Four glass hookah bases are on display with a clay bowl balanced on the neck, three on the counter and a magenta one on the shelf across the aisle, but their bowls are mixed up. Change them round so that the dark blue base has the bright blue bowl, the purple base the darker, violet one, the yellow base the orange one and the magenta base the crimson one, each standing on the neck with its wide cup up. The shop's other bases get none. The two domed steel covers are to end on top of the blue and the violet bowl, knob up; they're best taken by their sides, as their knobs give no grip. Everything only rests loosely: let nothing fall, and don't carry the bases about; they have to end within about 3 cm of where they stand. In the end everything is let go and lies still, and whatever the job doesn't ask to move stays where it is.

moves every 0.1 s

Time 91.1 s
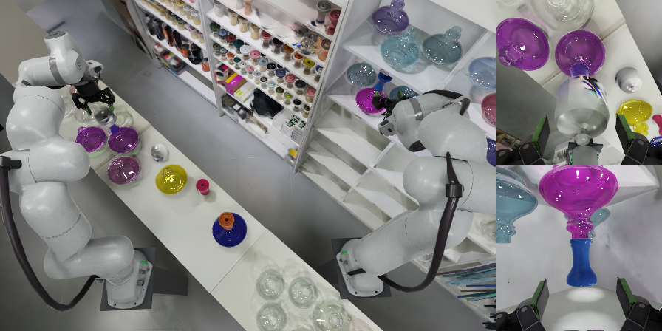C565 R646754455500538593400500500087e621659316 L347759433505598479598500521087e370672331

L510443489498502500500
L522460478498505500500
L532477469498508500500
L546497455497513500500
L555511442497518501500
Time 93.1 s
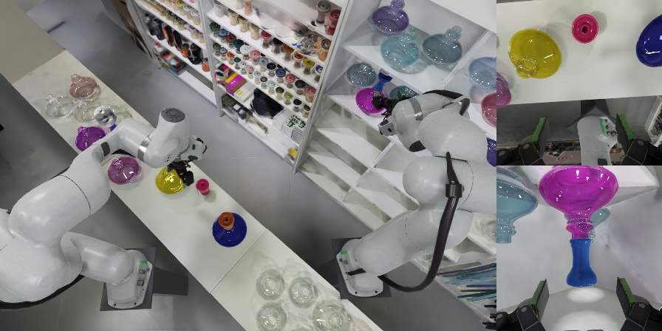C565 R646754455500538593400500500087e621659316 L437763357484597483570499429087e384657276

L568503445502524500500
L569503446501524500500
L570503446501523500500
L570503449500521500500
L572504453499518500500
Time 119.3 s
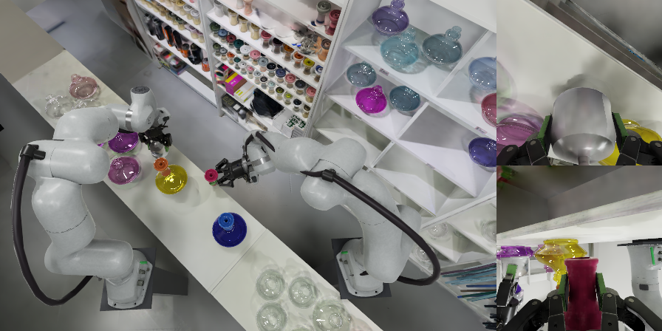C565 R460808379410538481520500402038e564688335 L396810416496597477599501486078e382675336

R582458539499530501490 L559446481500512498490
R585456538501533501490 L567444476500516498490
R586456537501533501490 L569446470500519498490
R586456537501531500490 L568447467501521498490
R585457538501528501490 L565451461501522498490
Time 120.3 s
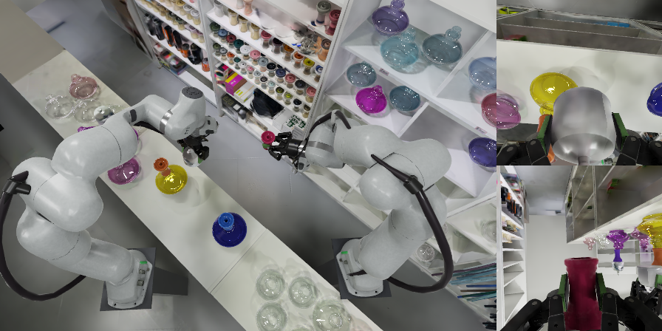C565 R523784414419539544452500412038e597663324 L445775387484597482580503441078e392661309

R581460542501510501490 L550468433499523497490
R581461542501509501490 L548470430498523496490
R581461542500509501490 L546473426498523496490
R581462542500509501490 L544476423498523496490
R581463543500510501490 L542479421497523496490
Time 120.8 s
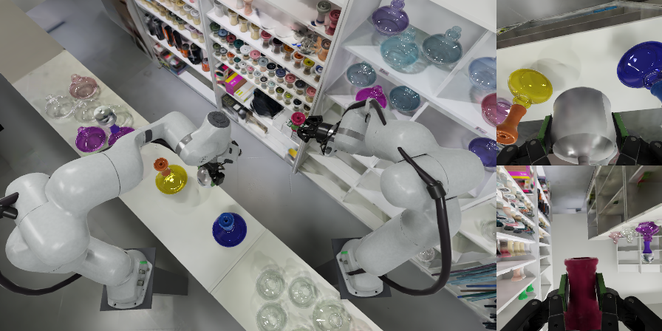C565 R554773431425538554441499419038e609660320 L462766360478597488560504420078e393658294

R582464545501511500490 L540481419497523496490
R582464547501515500490 L537485422497521496490
R583465549501517500490 L535489425497520495490
R584467549500522499490 L530494435496515495490
R585469549500524499490 L526498444496511496490
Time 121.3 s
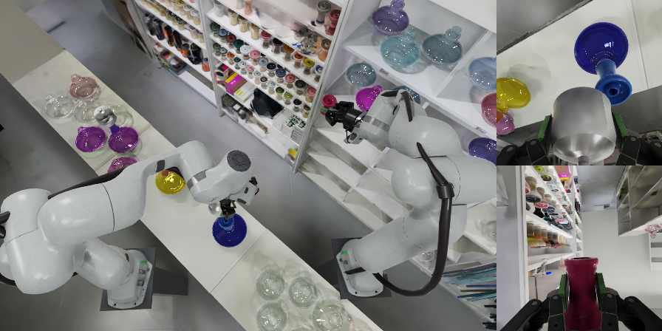C565 R586764446440538570424499435038e615659318 L475763332476597494540504408078e391657283

R587470550501530499490 L520503460496507496490
R588471551502534500490 L518507472496504496490
R588476549502536500490 L515505484496501495490
R588481548502537499490 L515502491497499495490
R587490547501533498490 L516499494497499495490
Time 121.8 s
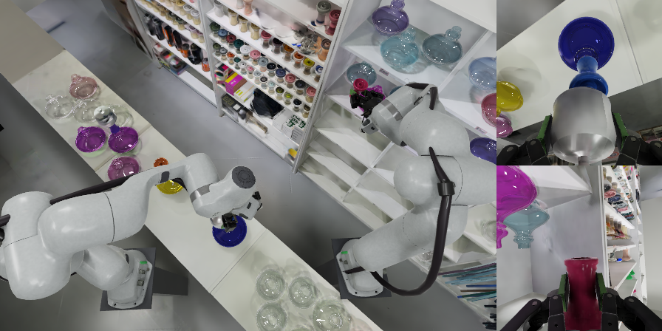C565 R618755460476537590403497475038e617659319 L476765324474596494534504406078e391657281

R585499547500529497490 L517498495497499494490
R576507544499521496490 L517497495497499494490
R567512541499515496490 L517497495497499494490
R551512537500509496490 L513497496497500496490
R539511533500505497490 L509497498498500497490
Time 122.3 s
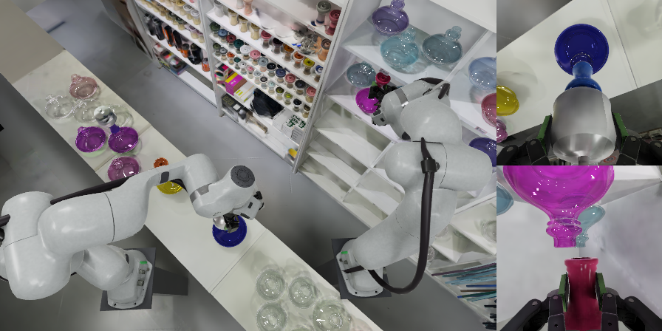C565 R642758470498538592400499498038e615663329 L479765323478597493536501407078e391657281

R523505528501503498490 L506497499
R513501524 L504497500
R507498520 L502498501
R505496518 L501499501
R504495517
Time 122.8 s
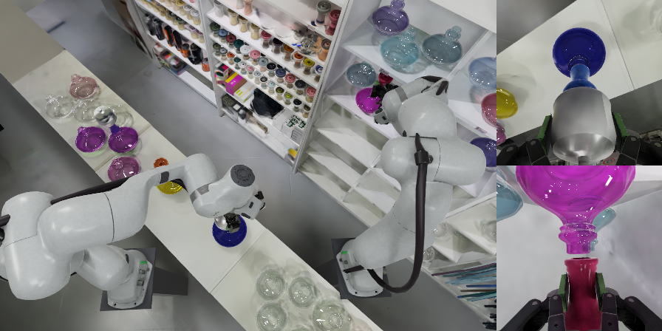C565 R645760472499539592400500500038e614665333 L480765322480598492536500407078e391657281

R504496516
R504498515
R503500511
R502502506
R500501502
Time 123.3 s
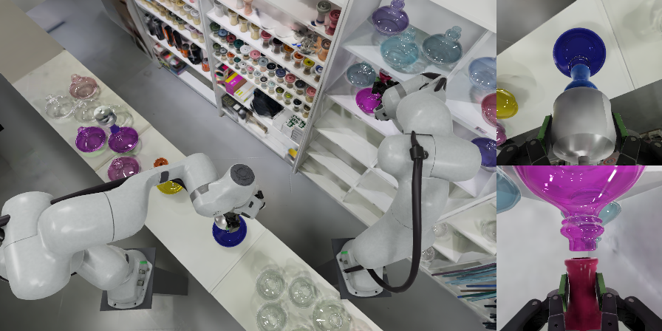C565 R647759476500537593400500500038e613666336 L480765323480598492536500407078e391657281

hold
R498498498
R499497498
R499497498
R499500497 L501505501
R498503497 L502510502
R498504497 L503512503
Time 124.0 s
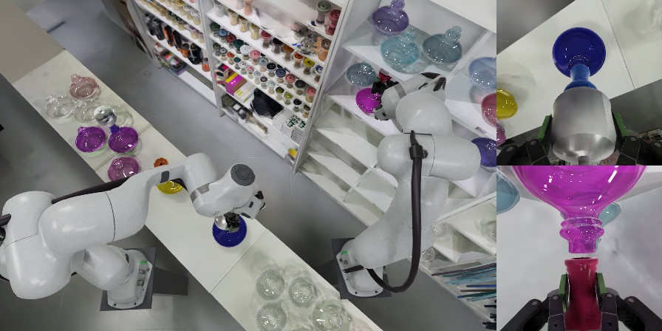C565 R647759477500537593400500500038e613667337 L480765322479597491536499407078e392657282

R498505496 L505513504
R499506496 L505511505
R499506496 L505509505
R499506496 L504505505
R499505496 L503503505
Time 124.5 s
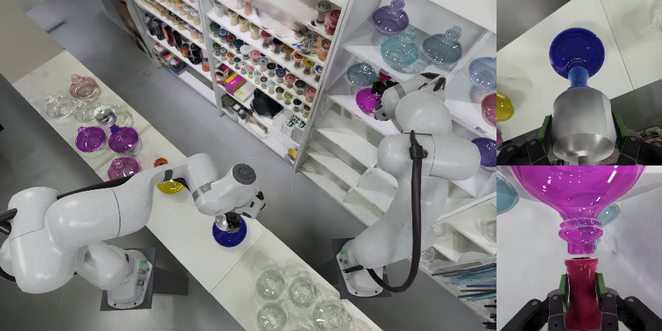C565 R646760477500537593400500500038e613667337 L480768322479597489536497407078e393658284

R499505496 L503502505503500500490
R499505497 L503502505503500500490
R500505497 L502503505503500500490
R500505498 L501505505
R500504499 L500506504
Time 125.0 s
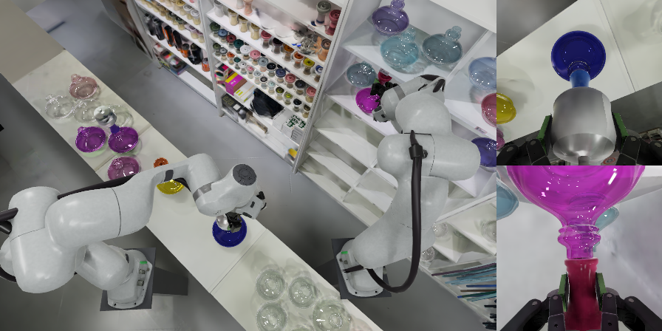C565 R646761476499537593400499500038e613667337 L481769323480597491535498406078e393658284

R501504500 L500506502
R501503500 L499505501
R501502500 L498503501
R501501500499500499540 L498502501501500501514
R501501499499500499540 L498500501502500501510
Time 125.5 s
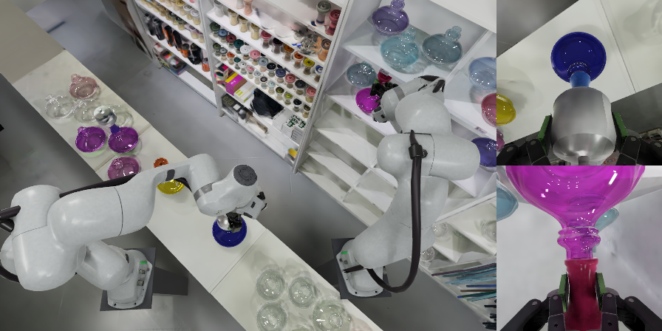C565 R646762476499537593400499500041e613667337 L482770323479597491535498406078e394658285

R501500499499500499540 L498499501502500501510
R501498499499500499536 L498498501501499501508
R501496493499500499523 L499491500
R500493486499500499511 L498484500
R499487472499500499507 L497471500
